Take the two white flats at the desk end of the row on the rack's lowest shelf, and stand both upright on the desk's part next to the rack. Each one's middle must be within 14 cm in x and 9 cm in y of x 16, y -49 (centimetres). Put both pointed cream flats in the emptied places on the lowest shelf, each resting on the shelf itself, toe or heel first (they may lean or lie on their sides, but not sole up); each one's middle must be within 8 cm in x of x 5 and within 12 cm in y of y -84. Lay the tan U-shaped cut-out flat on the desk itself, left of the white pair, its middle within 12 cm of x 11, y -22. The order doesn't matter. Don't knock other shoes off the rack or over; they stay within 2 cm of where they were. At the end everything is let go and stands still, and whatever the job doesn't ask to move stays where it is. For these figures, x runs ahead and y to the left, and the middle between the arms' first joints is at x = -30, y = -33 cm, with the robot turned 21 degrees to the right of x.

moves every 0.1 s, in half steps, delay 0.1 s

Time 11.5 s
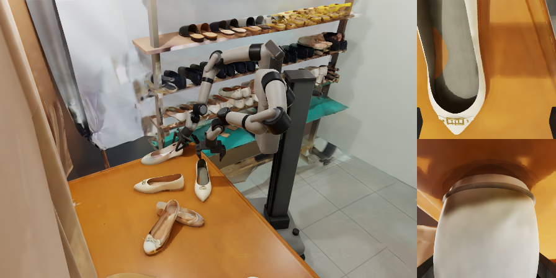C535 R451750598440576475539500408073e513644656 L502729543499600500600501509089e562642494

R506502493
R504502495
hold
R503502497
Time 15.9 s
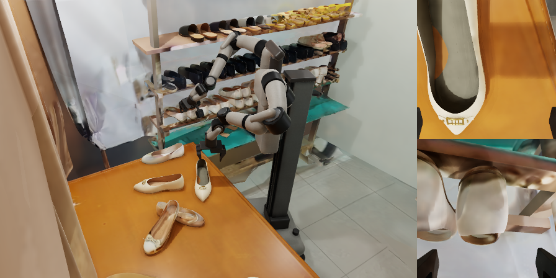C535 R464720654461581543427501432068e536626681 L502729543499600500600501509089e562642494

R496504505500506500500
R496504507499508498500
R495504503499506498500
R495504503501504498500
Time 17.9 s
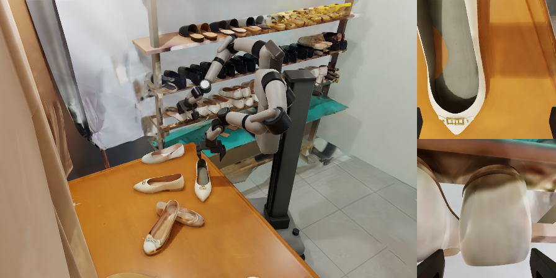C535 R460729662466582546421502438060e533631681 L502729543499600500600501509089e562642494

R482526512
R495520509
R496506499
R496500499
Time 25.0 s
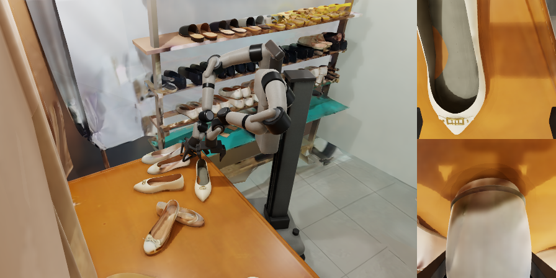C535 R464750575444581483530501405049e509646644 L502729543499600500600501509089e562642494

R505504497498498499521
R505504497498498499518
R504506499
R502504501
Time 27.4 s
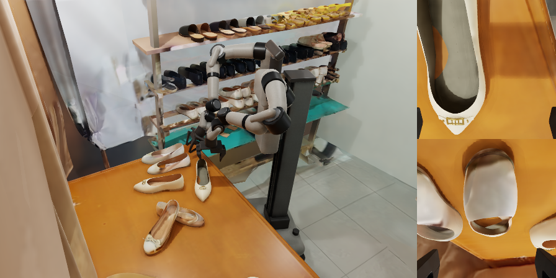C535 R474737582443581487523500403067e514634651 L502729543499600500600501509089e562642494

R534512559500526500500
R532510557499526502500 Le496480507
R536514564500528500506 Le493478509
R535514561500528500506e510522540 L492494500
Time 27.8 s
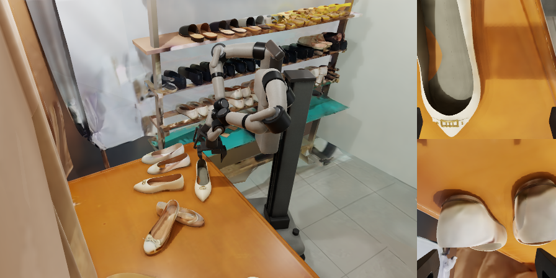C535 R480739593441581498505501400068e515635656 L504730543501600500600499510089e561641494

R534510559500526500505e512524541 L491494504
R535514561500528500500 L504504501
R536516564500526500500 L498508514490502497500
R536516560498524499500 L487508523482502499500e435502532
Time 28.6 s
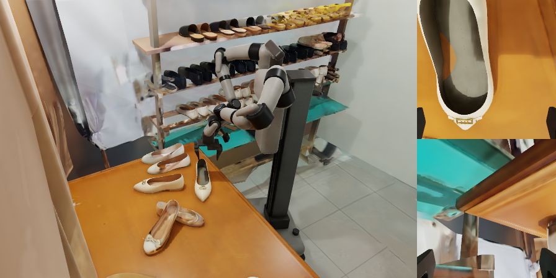C535 R494746621444580522464501407074e520645669 L498732549500598480600501508081e543643505

R530524556499522502506 L482510536474504497500
R531528554499520502506e522540535 L478506535471504498500
R532530557500520500500e528542541 L480506534471504498500
R533536563500522500500 L480506536473504499491
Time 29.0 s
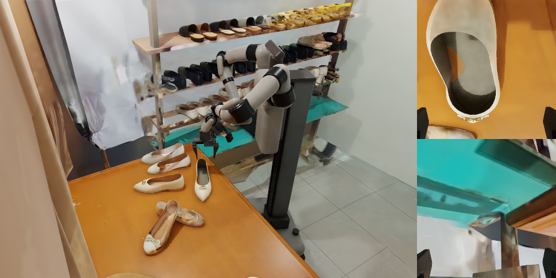C535 R502752633448580530450501413079e523651674 L495734556502593462600500506081e529645520

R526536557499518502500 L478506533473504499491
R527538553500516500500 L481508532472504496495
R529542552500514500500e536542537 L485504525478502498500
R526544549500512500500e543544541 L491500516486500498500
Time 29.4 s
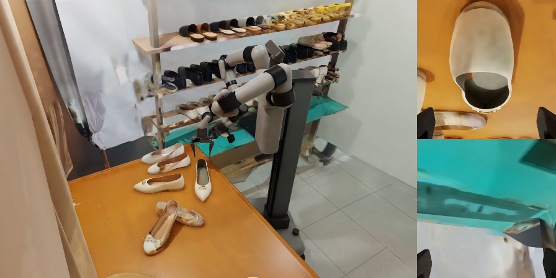C535 R506758643451579537441501420079e526657679 L491736562501586449600501503071e521645535

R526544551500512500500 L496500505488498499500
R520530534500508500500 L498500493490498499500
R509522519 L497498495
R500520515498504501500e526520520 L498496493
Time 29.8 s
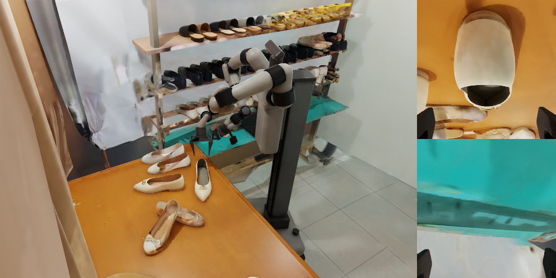C535 R511765651455580540435502424079e533663684 L491737565503583444600499503071e518644543

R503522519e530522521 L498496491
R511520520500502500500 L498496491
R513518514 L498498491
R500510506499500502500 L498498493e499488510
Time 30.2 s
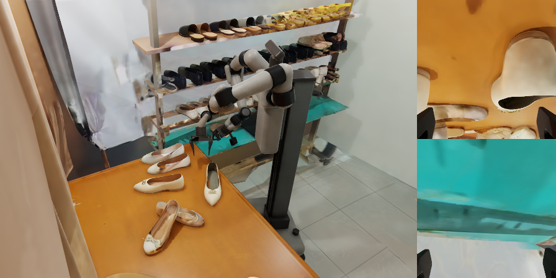C535 R513769655456580541433501426079e536666687 L490736564502582443600499503071e518644543

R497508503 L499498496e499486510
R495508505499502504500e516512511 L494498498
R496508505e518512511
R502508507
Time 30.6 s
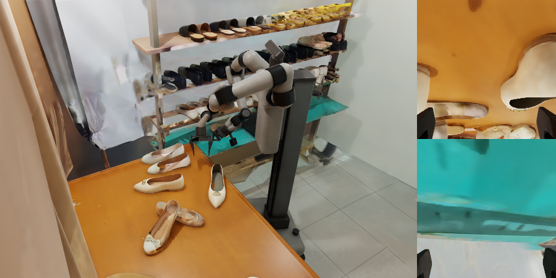C535 R512770657455579542432499427079e538668688 L490736564502582443600500503071e518642545

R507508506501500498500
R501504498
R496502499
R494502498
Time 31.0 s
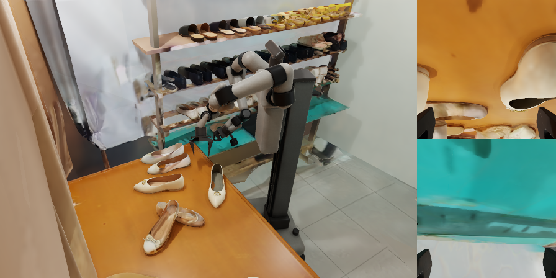C535 R514771658456579542431501427079e539669688 L490736564502582443600500504071e518642545

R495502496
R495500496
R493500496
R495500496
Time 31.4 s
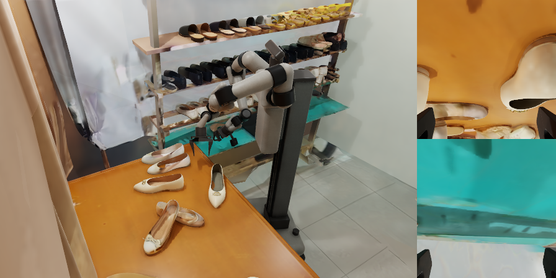C535 R513772658456579542431501427079e539669688 L490736564502582443600500504071e518642545

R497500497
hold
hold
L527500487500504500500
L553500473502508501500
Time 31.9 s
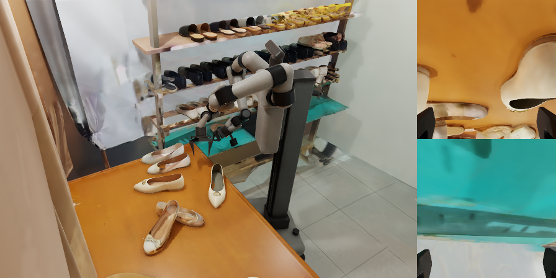C535 R513772658456579542431501427079e539669688 L491736564500582443600501501071e519642543

L561500467
L544496462500502500500
L533494472
L538498475500502500500
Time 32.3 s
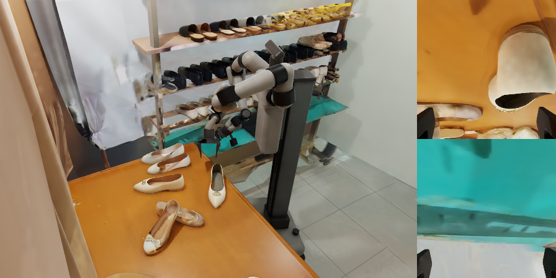C535 R513772658456579542431501427079e539669688 L500736559499583444600500497071e520640539

L522500481
L519498484498502499500
L518498486
L520498487
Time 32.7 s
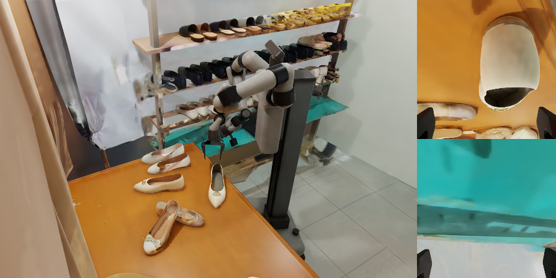C535 R513772658456579542431501427079e539669688 L505737556497583444600500495071e521639536

L514498487500500500500
L513498489
L516498488
L513498489500502500500
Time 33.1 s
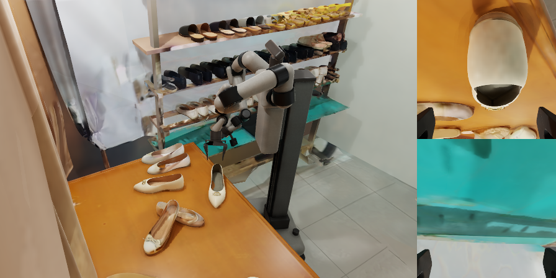C535 R513772658456579542431501427079e539669688 L508736555497583444600500494071e522639535

L513498489e504486499
L508498492e502482507
hold
L496498501
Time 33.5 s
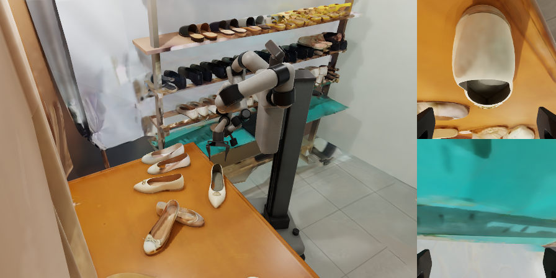C535 R513772658456579542431501427079e539669688 L510736553497583444600500494071e523637535

hold
hold
L500526484
L501550467502500499500
L502552463e501510496
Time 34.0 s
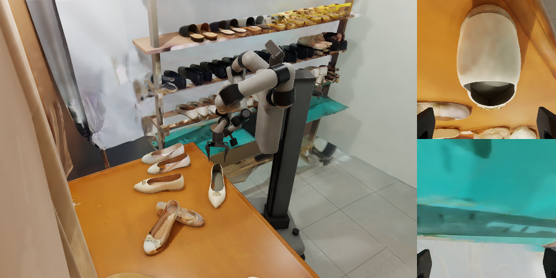C535 R513772658456579542431501427079e539669688 L510739552496583444600500493071e523637535

L500542469e500508500
L497540474
L496530484
L503520490
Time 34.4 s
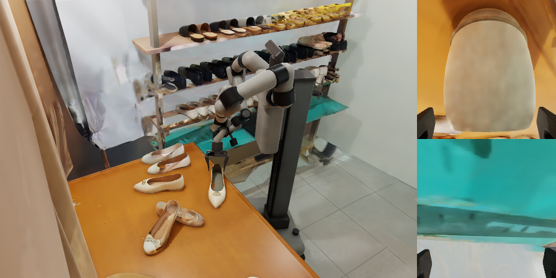C535 R513772658456579542431501427079e539669688 L509747545497583445600500495071e523640534

L501508498
L496504499e498494506
L496502499502502501460e500494506
L501500498500500500460
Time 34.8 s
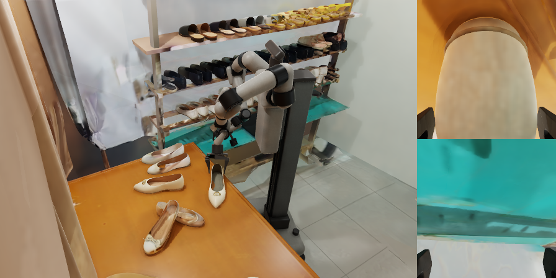C535 R513772658456579542431501427079e539669688 L510750544497584445600499494064e523642534

L498498499500500500460
L501500498500500500460
L499500498500500500460
L501500498500500500460
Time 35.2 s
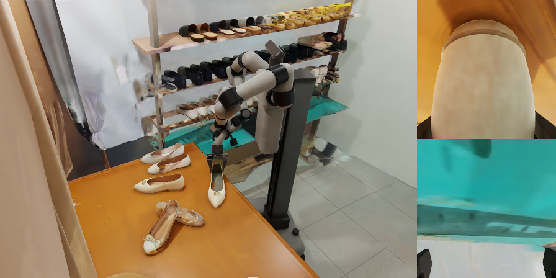C535 R513772658456579542431501427079e539669688 L510750544497584445600499494054e523640534

L490462497
L481424495
L462412494
L454426496
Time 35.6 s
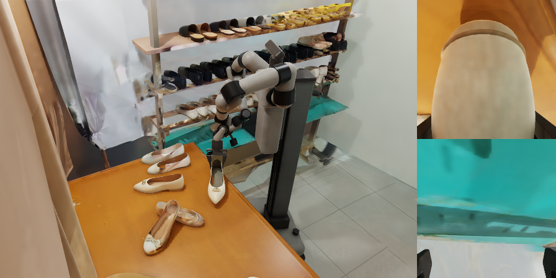C535 R513772658456579542431501427079e539669688 L508741545498584446600498493054e525632536

L455442504
L454446508
L451448511
L450448509
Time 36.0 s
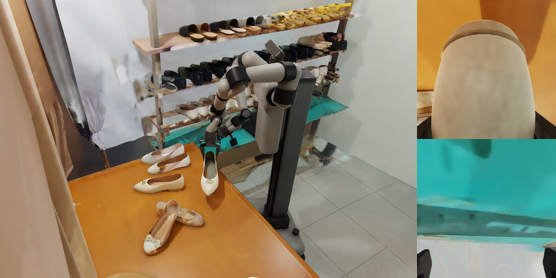C535 R513772658456579542431501427079e539669688 L500730545498584446600498494054e529620540

L469468508
L484486504e502496499
Le498504493
hold
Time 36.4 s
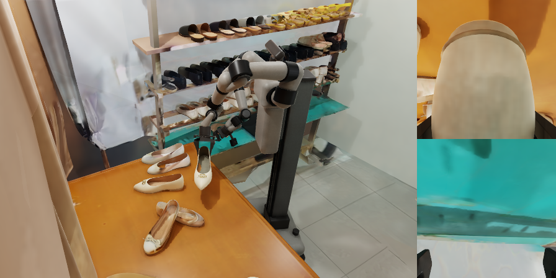C535 R513772658456579542431501427079e539669688 L494724547495584445600501493054e531615543

L507502498
L505500497
L503500497
hold
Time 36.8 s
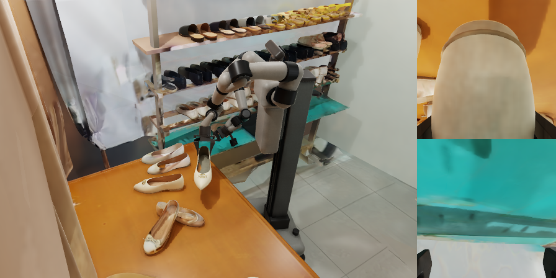C535 R513772658456579542431501427079e539669688 L494724547496584445600500493054e531616542

hold
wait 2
Le497516474
Le495532449
L504504501e496542439
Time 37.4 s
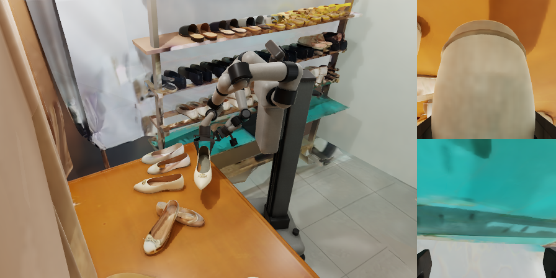C535 R513772658456579542431501427079e539669688 L494724547496583445600500493054e531618540

L505504497e499548437
L504500501e502554434
L508500502502494501490e504562433
L514502502502492499490e507572427
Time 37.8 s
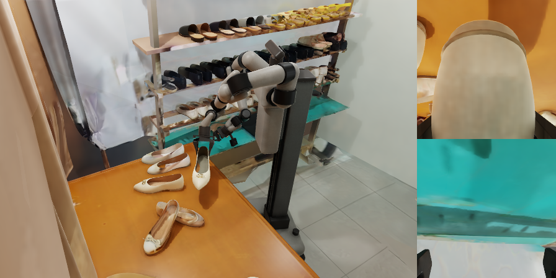C535 R513772658456579542431501427079e539669688 L493724546494583444600500490054e530625531

L512500503504492499490e512586420
L505498504e517604409
L505498504e515596417
L508500502e516586428
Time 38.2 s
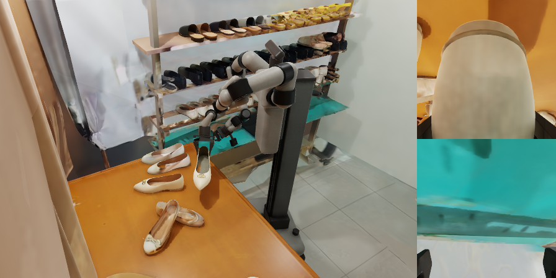C535 R513772658456579542431501427079e539669688 L493724546496583444600500491054e530628527

L508498502e514574440
L507496504e512560449
L507496504e511548461
L507498504
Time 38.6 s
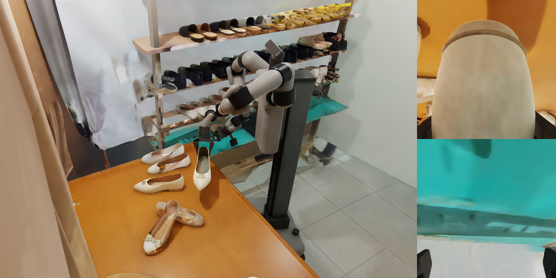C535 R513772658456579542431501427079e539669688 L493725546496583444600499492054e531634522

L505498504
L503496505e505524483
L501496502e505524483
L501496502
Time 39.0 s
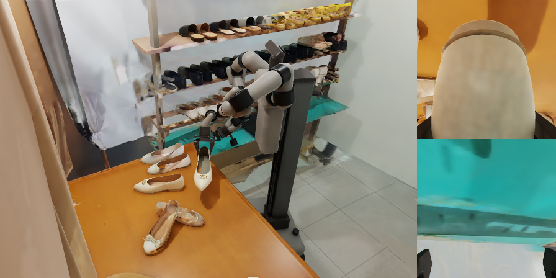C535 R513772658456579542431501427079e539669688 L494724546496583445600500493054e531636520

hold
L498496501
L497496503
hold
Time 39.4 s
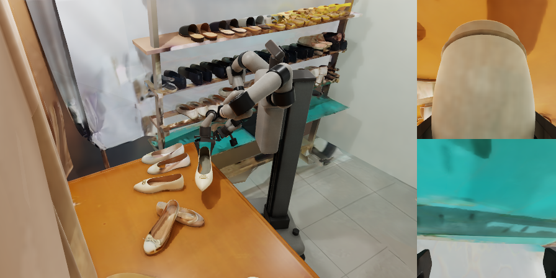C535 R513772658456579542431501427079e539669688 L494725547497584446600499494054e532638518

hold
hold
hold
L498498516499516502490
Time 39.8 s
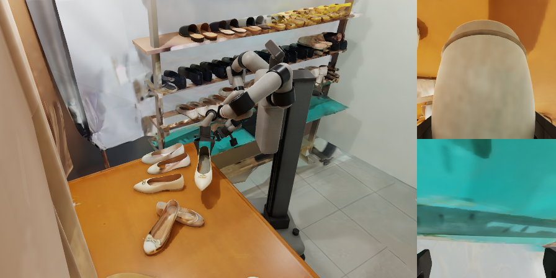C535 R513772658456579542431501427079e539669688 L494724547496584445600500494054e532638518

L497496532499530502490
L497498541499540502490
L493496542498542506490e495476517
L490492545498542508490e496468524
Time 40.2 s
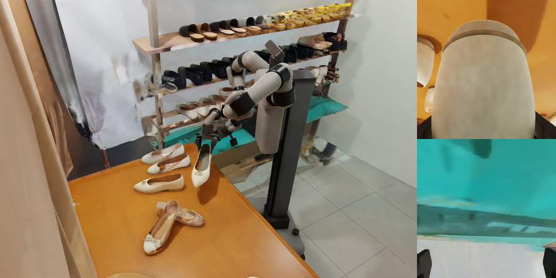C535 R513772658456579542431501427079e539669688 L495724552486584447597500475054e532638518

L491490547496542505490
L490492551499544504490
L491492547501542504490
L494494546501540504490
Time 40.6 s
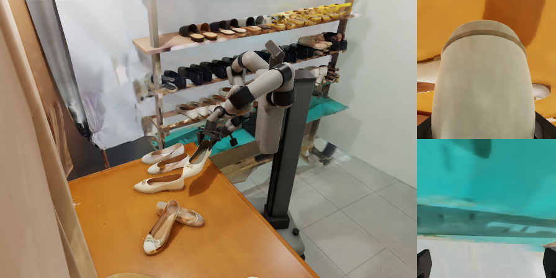C535 R513772658456579542431501427079e539669688 L494723563468583455584502445054e532633521

L492492545498542506490e502474515
L492492543498542506490e502474515
L493492548498542506490
L495494548499542504490
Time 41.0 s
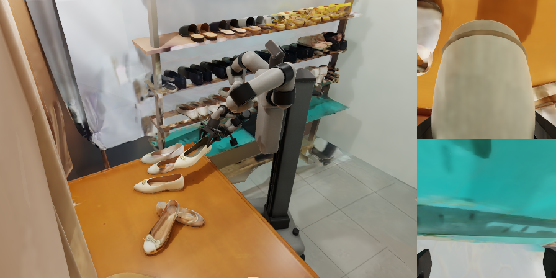C535 R513772658456579542431501427079e539669688 L492722571454582465565504424054e533629522

L493494548498542506490
L493492548500542506490
L493494550501542504490
L493494550501542504490
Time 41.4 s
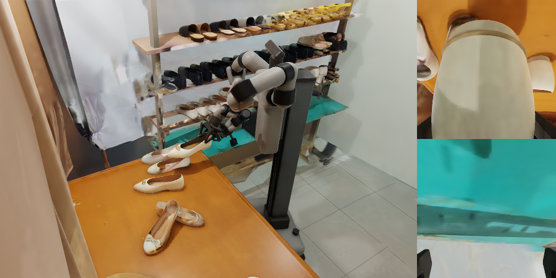C535 R513772658456579542431501427079e539669688 L492722579445581478544505410054e534627523

L491492549500542506490
L488492551498542506490
L484496550498540506490
L483496555500540506490
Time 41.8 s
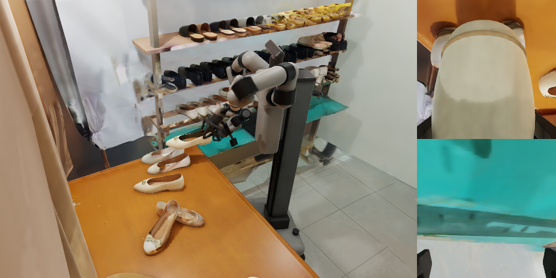C535 R513772658456579542431501427079e539669688 L491721590439579496514506401054e534625525

L483492562500542506490
L480494565500542506490
L478494565500542506490
L475496568500542506490
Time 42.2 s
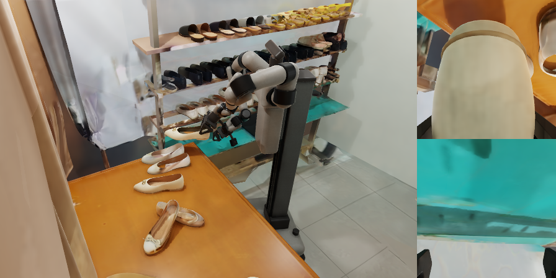C535 R513772658456579542431501427079e539669688 L488721600438578512489506401054e532624528

L474498572498542506490
L471500575499538504490
L473500576501536502490
L471504575501532502490
